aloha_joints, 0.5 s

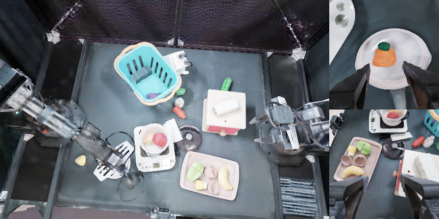R joints 10 -59 47 0 61 2, -37 -263 242, -11 64 -76, 99 16 0, 48. L joints -27 2 32 -2 54 12, -146 189 52, -2 0 -100, -77 64 1, 45. Camera -234 21 923, 34 1 -94, 7 -100 2
[-0.476, 0.038, 0.564, -0.029, 0.945, 0.213, 0.69, 0.167, -1.025, 0.815, -0.008, 1.057, 0.027, 0.74]

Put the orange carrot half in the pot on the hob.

[-0.474, 0.074, 0.590, -0.029, 0.884, 0.214, 0.71, 0.167, -1.025, 0.815, -0.008, 1.057, 0.027, 0.75]
